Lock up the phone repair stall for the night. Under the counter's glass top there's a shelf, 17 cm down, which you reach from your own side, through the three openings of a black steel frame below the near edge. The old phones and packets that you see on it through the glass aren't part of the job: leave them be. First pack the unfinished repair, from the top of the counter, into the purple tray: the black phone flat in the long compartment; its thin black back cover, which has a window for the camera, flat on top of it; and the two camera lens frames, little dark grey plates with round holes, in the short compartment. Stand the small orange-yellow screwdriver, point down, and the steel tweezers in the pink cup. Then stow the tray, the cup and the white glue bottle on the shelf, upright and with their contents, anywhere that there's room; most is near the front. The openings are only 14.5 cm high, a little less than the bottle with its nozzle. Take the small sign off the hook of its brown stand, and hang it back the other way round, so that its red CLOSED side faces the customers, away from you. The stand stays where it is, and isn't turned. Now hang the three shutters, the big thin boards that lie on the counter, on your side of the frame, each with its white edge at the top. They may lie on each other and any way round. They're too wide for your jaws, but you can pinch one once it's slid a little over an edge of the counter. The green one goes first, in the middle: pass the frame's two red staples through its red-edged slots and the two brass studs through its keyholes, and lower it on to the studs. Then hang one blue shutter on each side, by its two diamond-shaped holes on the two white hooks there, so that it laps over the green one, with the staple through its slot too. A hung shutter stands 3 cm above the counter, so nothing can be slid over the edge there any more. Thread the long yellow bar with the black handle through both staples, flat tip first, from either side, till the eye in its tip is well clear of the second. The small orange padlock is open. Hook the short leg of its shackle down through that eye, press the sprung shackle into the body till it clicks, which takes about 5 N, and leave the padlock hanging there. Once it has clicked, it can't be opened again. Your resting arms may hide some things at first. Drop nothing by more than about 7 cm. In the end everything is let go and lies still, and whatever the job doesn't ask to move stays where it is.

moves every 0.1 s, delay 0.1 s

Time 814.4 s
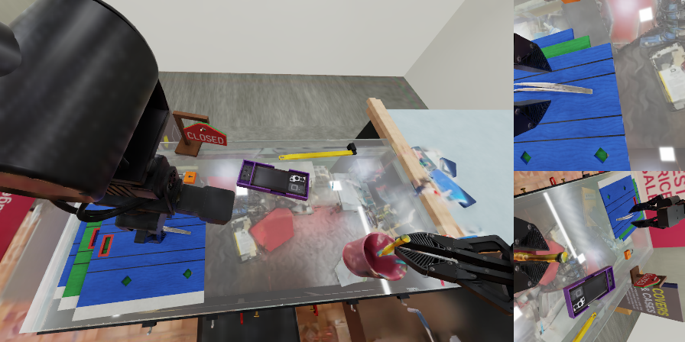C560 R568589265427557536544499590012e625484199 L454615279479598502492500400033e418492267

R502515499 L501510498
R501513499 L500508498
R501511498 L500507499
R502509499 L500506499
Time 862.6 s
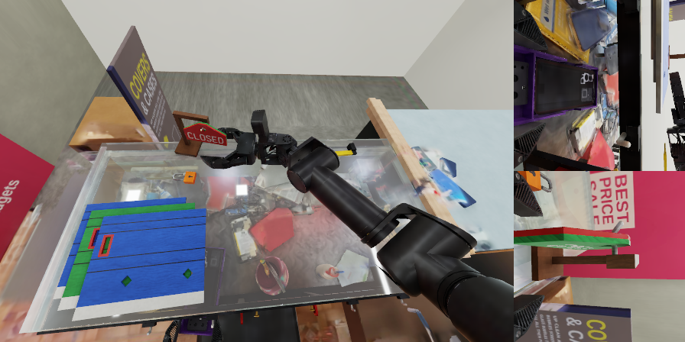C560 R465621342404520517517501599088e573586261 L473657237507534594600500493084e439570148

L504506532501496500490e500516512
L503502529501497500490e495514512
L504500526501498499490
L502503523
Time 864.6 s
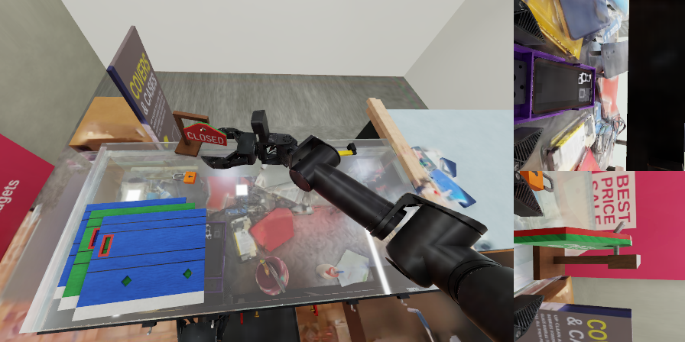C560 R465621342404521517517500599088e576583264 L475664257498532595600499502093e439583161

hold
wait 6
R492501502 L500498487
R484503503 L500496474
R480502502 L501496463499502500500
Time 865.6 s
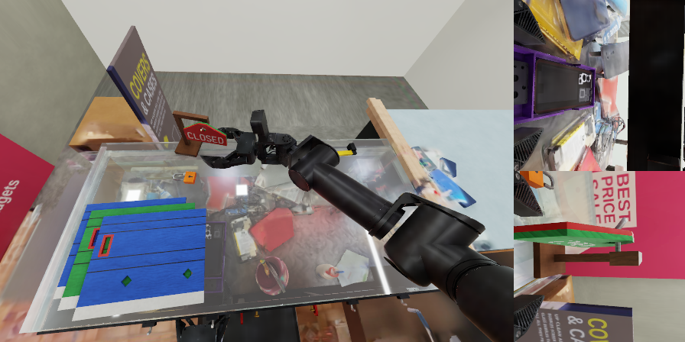C560 R464621343404521517518500598088e574583265 L475664255498531595600499502093e438583160

R483502502 L501496460499504500500
R489502501 L500498471499504500500
R494501500 L500498471499508500500
R498500499 L500494468500512500500
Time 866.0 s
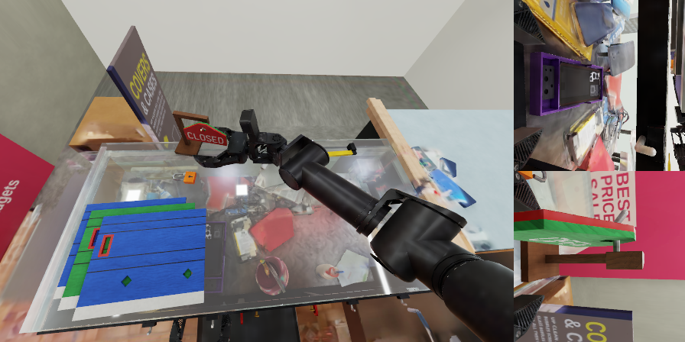C560 R459622343404521517517500598088e568582267 L476662242504532595600498497093e436579156

Re502495505 L499496465499513501500
Re502495506 L500495465499514501500
R500502499 L501493463500516501500
L499495469500513502500
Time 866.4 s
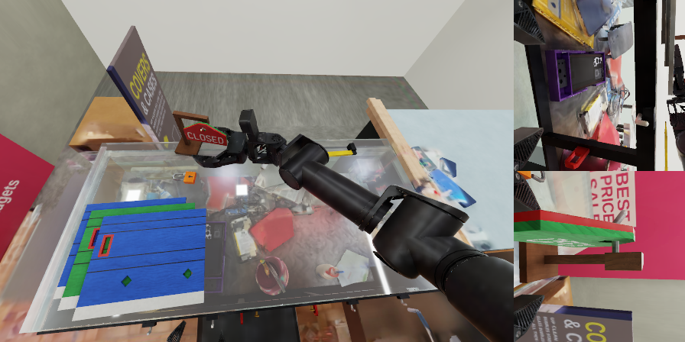C560 R458622343404521517517500598088e569581268 L477659227524532592597499475093e427574156

R500500500500499500462 L498495478504513504460
R499500499500499500462 L499492483508515505460
R498499499500500500469 L495493490509516507460
R498499499500500500486 L495491495510515507465
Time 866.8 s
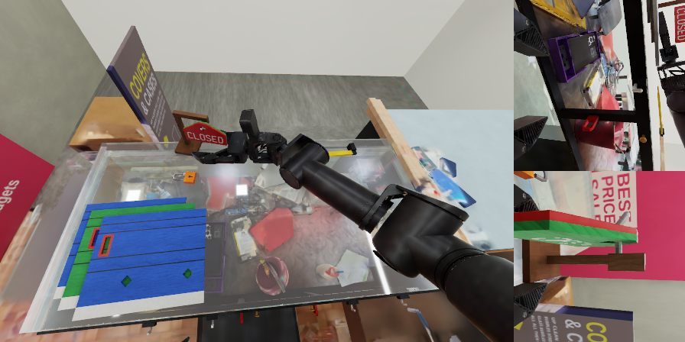C560 R459622344404521517517500599064e569581268 L477656220539527588591506458064e422573157

R499499499500499500487 L495489496511515507480
R499499499500499501487 L496489496512515507488
R498499499 L496488498512514507500
R498499499e503495505 L496487500511514507500
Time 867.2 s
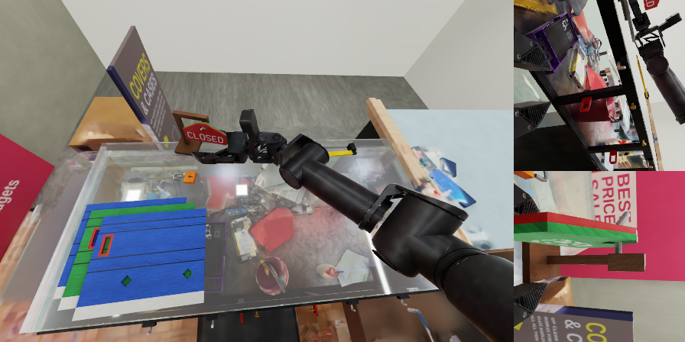C560 R459622344404521516517500599064e569581268 L477652217556518581578522442037e415572161

R499499499e504495505 L497485500511515507500
L497484498512515507500
L498483499512515507500
L498483500511514507500
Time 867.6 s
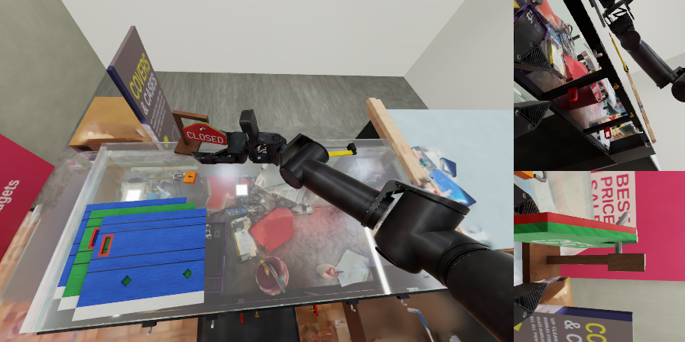C560 R459622343403520516517500599064e569580269 L477646216570512570561540432036e408569164

L498481500511515507500
L499481499511515507500
L498480501512515507500
L499480501512515507500
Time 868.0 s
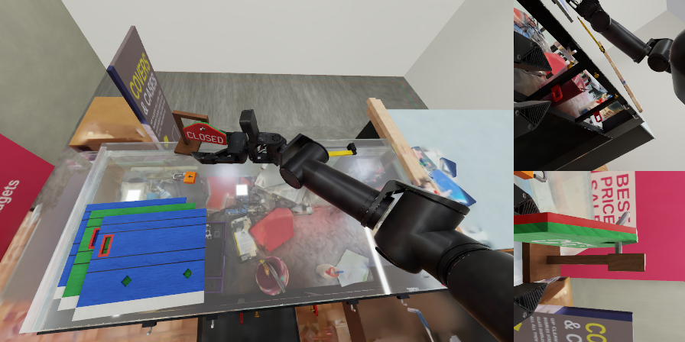C560 R459622343403520516517500599064e569580269 L477639216582509556542556429036e400563168

L499479502511516507500
L500478502511516506500
Re503496504 L500478504512515506500
Re503496504 L500478505512515507500
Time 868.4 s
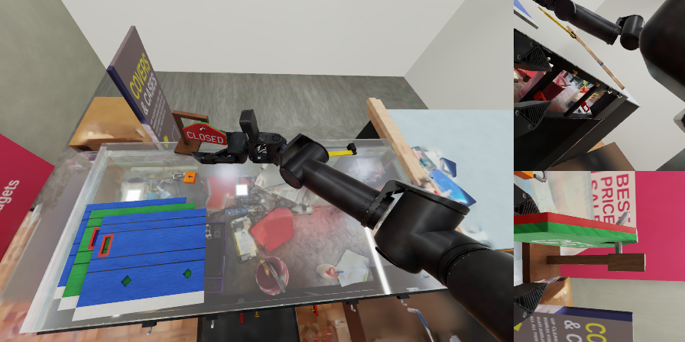C560 R458622343403520516517500599064e569580270 L477631218592510538521571433036e392555174

L500477505511516507500
L500477505511516507500
L501477506511515507500e486479518
L502478506511516507500e490482515
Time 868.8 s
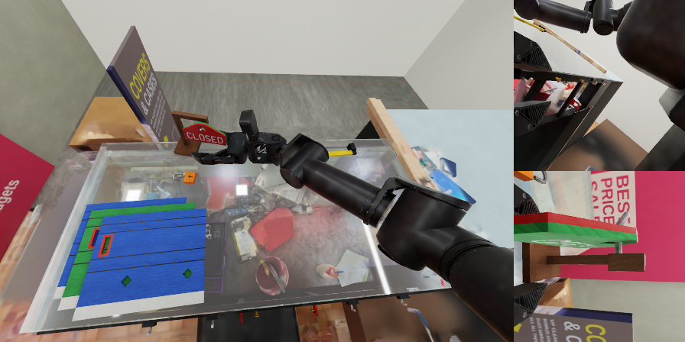C560 R458622343403520516516500599064e569579270 L477623221597515520499583444036e385547182

L502477508511516506500
L501476511512515506500
L501477512512515506500
L502477514512515506500
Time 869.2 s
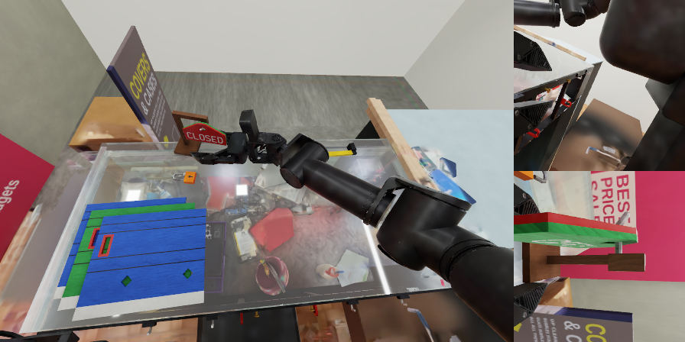C560 R458622343403520516516500599064e569579270 L478613225597524500478590462036e381541188

L502478516512515507500
L501478517512516507500
L501478518512516506500
Re503496504 L502479519512516506500
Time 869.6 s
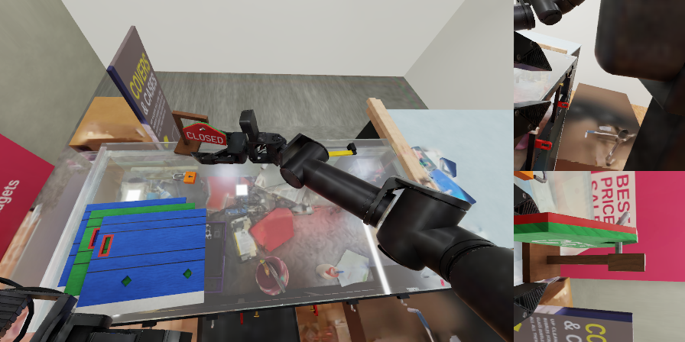C560 R458622343403520516516500599064e569579271 L478606231593533487465591480036e379538196

Re503496504 L502480520513516507500
L502480521513516507500
L502481523512516507500
L501482524512517507500
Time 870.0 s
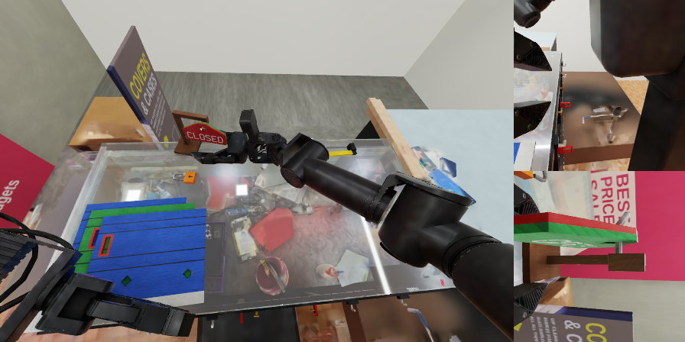C560 R458622343403520516517500599064e570578271 L479598239586545474454589503036e377532213

L501484525513517508500
L502484526513516508500
L502485527512516507500
L502486529512516507500
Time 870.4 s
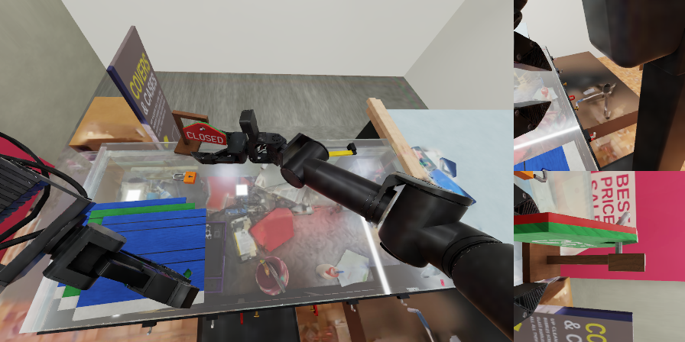C560 R458622343403520516516500599064e570578271 L480591249574558465449581528036e381520232

L502488531512516508500
L502488531512516508500
L503490532512516507500
L504491533512516507500
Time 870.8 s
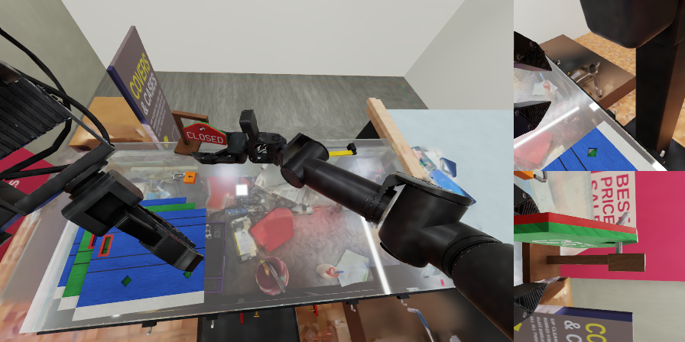C560 R458622343403520516516500599064e570578271 L480587262559571461450570552036e390509248

L504492534512516507500
L504492535512516507500
L505494535511516507500e535477523
L506496535510516507500e535478520
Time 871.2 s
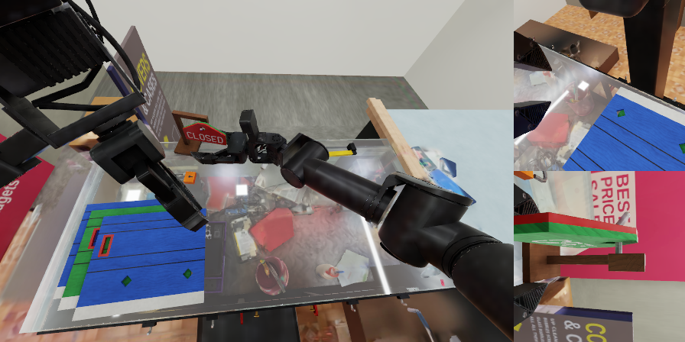C560 R458622343403520516516500599064e570577272 L481584276543582463458555572036e402501259

Re502496503 L503498522507510505500
Re502496504 L504499522507509504500
L503500530509512505500
L506499522506509503500
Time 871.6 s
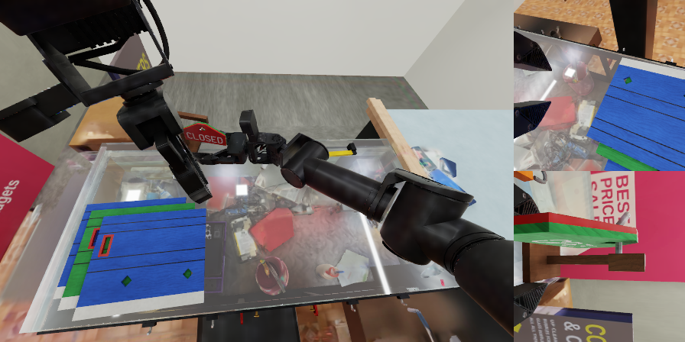C560 R458622343403520516516500599064e570577272 L481583288531589467467542584036e412495265

L505501521506509503500e521489507
L503503531509512505500e525488507
L502502525507510505500
L504503524506509504500
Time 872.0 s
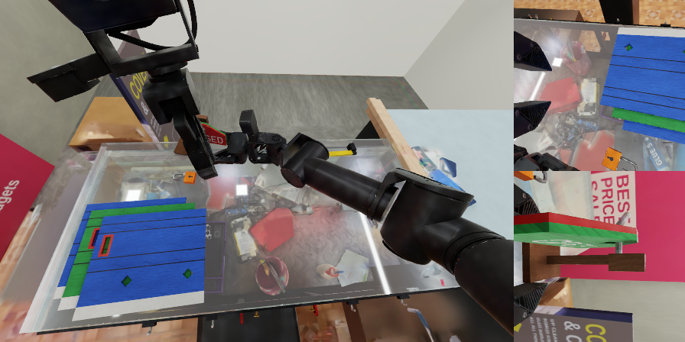C560 R458622343403520516516500599064e570577272 L483583299522594473478531592036e421492268

L503505531508511505500
L503505525507510504500
L503506524506509504500
L503508531508511505500
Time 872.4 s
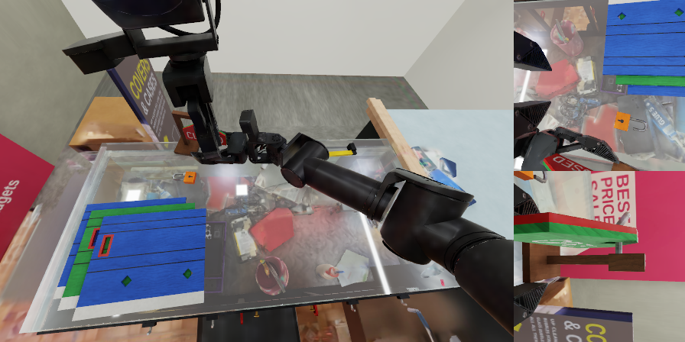C560 R458622343403520516516500599064e570577272 L484585311514597481490520597036e427491271

L504508527507510504500
L503508524506509504500
L502508525506508504500
L503508522505507503500
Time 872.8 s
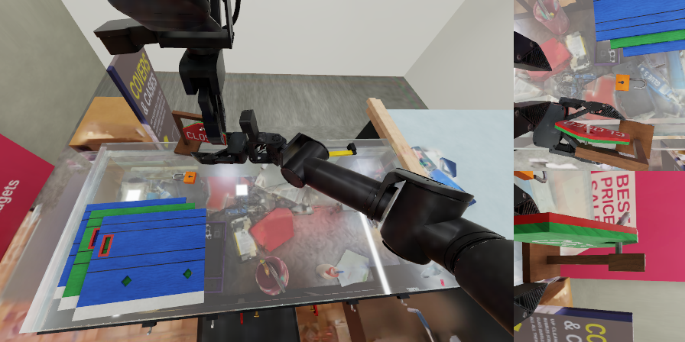C560 R458622343403520516516500599064e570577272 L484587323506599491503509600036e433491273

L503508517504506503500
L502505509502504502500
L502504507501503501500
L501504509502503501500
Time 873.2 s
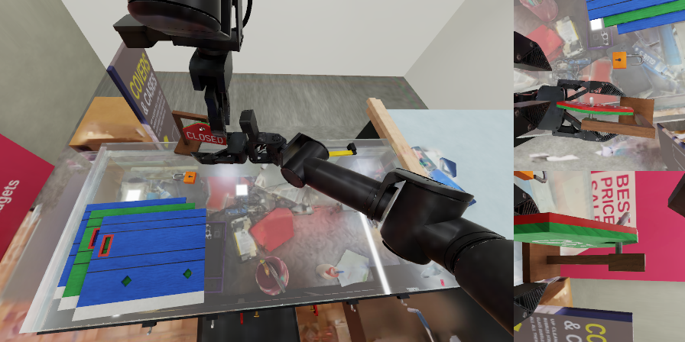C560 R458622343403520516516500599064e570577272 L485589330503600496510504599036e437493275

L501505508502503501500
L501504506501503501500e500509504
L501503506501503501500e499510505
Re502496503 L503504505501502501500
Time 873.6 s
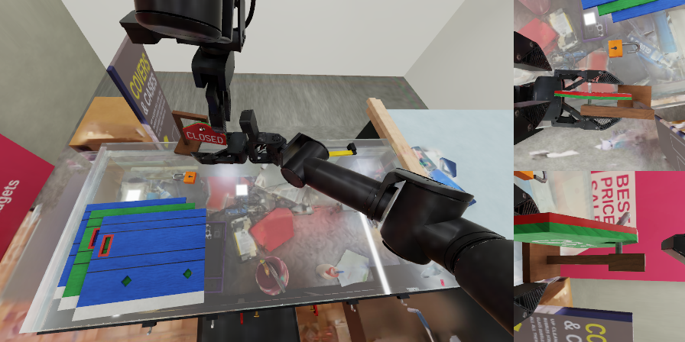C560 R458622343403520516516500599064e570576273 L485590333501600499514501599036e437494276

Re502496503 L502504506501502501500
L502503505
L501503501
L501502499
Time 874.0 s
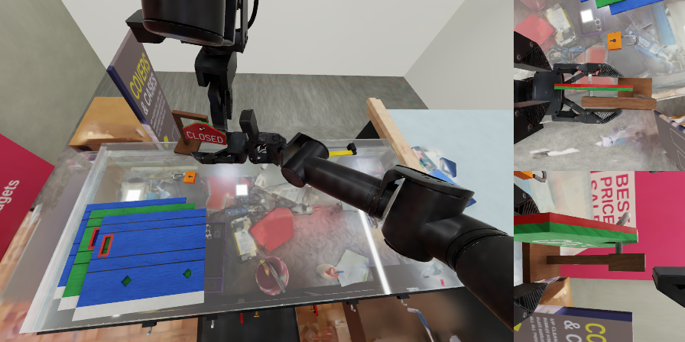C560 R458622343403520516517500599064e570576273 L486591336500600500516500599036e438496277

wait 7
L499507501
L499514501500500499500
L499512500
L498511500
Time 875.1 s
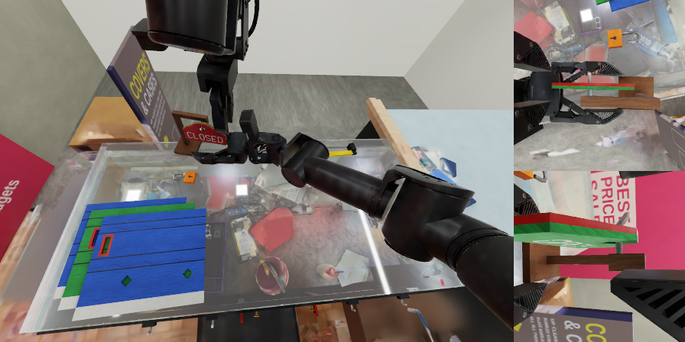C560 R458622343403520516516500599064e570576273 L486594336500600500516500599036e438498277

L499511501
L499512500e494512503
L499507500e494511503
L501507498
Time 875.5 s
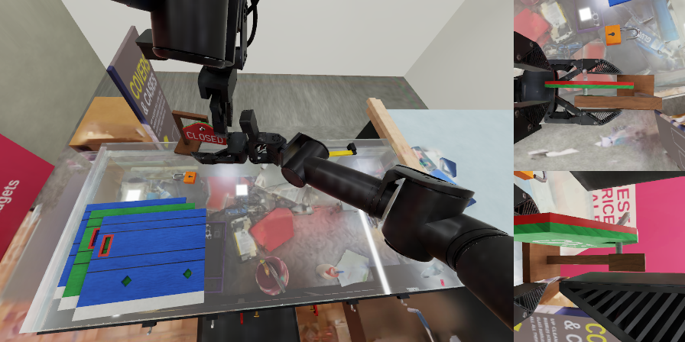C560 R458622343403520516516500599064e570576273 L485598336500600501516499599036e437501278

L500506499
L500507500
L499507501
L499507501
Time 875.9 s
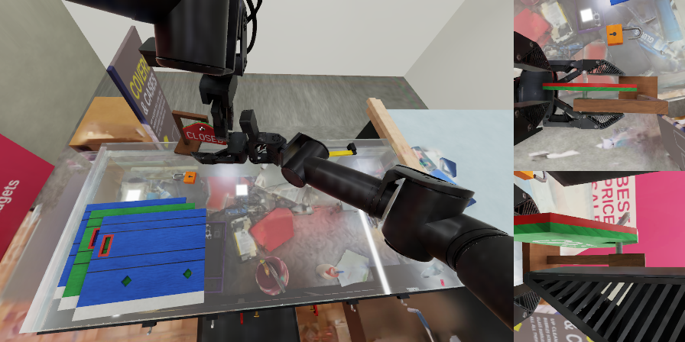C560 R458622343403520516516500599064e570576273 L486601335501600500516500599036e437503279

L499504501500500499464
L500501500500500499464e496505501
L499500500500500500473
L500500499499499500492
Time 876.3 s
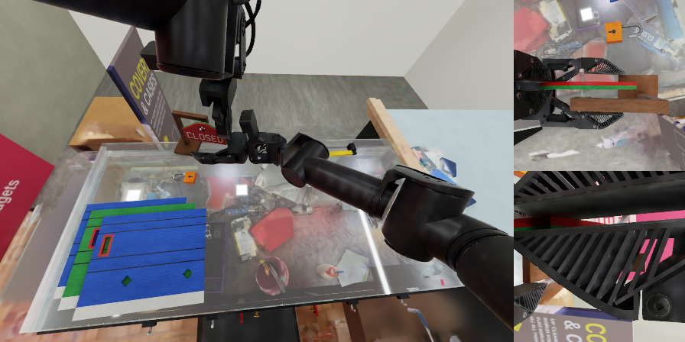C560 R459622343403520516516500599064e570576273 L485602336501600500517500599008e436505279

L500500500500500500493
L500500500500500499493
hold
hold
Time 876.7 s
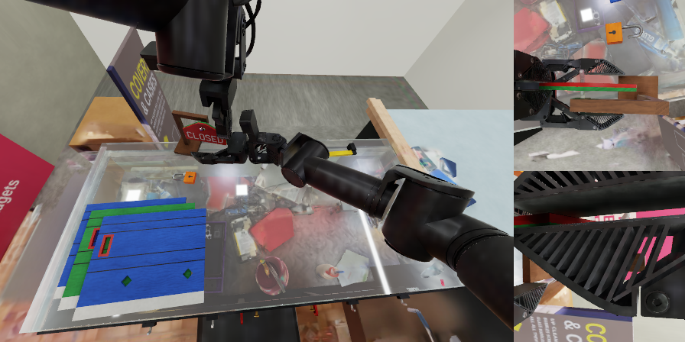C560 R459622343403520516516500599064e570576273 L485602336501600500516500599008e436505279

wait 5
L500498500
L500496500
L499496498
L499496496
L499496493
L499495492
